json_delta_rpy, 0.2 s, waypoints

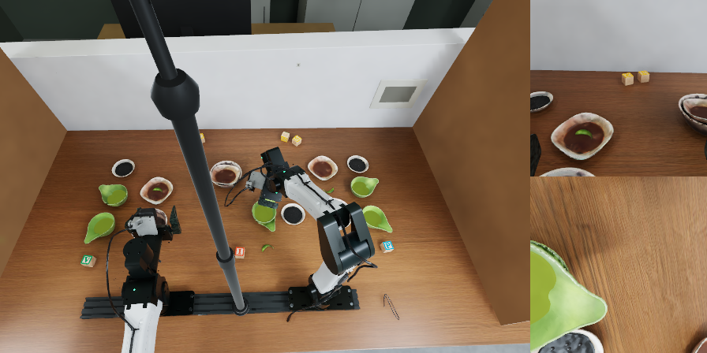R 353 -95 138, 45 18 -88, 88 -25 40, 100. L 242 255 191, 100 3 -8, 3 -100 2, 101. Camera -175 -49 995, 55 -4 -83, -4 -100 2

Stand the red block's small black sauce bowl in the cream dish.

{"right": {"position": {"x": -17.8, "y": -25.0, "z": 1.7}, "rotation": {"roll": 5.8, "pitch": 4.3, "yaw": 1.9}, "grip": 1.00}, "left": {"position": {"x": 0.0, "y": 0.0, "z": 0.3}}}
